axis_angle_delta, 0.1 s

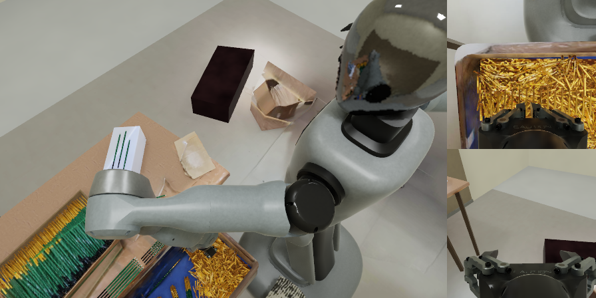R 304 -559 412, 71 40 -57, 50 -87 1, 101. L 178 335 55, 0 0 -100, -100 0 0, 10. Camera -23 452 1163, 36 -37 -86, -72 -69 0

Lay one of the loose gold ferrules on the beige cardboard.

left position: 0.0 0.0 0.2; rotation: -0.89 -0.27 -0.38 0.3; gripper: 1.0
